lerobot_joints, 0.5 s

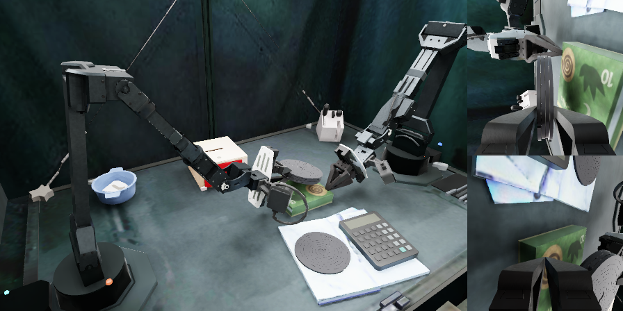R joints -1 -11 66 1 -15 -91, -8 -133 42, -2 77 -63, -3 63 77, 0. L joints 5 11 44 0 -40 90, 40 -21 92, 7 -96 -25, -2 25 -97, 18. Camera -478 415 509, 77 -42 -48, -48 -88 -1
{"right_j1.pos": -0.6, "right_j2.pos": -11.5, "right_j3.pos": 66.2, "right_j4.pos": 1.1, "right_j5.pos": -15.1, "right_j6.pos": -91.2, "right_grip.pos": 0, "left_j1.pos": 4.7, "left_j2.pos": 10.5, "left_j3.pos": 44.1, "left_j4.pos": 0.2, "left_j5.pos": -39.6, "left_j6.pos": 89.8, "left_grip.pos": 32}

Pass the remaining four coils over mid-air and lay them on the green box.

{"right_j1.pos": -0.8, "right_j2.pos": -10.9, "right_j3.pos": 66.5, "right_j4.pos": 0.3, "right_j5.pos": -14.8, "right_j6.pos": -90.1, "right_grip.pos": 0, "left_j1.pos": 4.9, "left_j2.pos": 11.0, "left_j3.pos": 44.0, "left_j4.pos": -0.2, "left_j5.pos": -39.2, "left_j6.pos": 90.2, "left_grip.pos": 0}
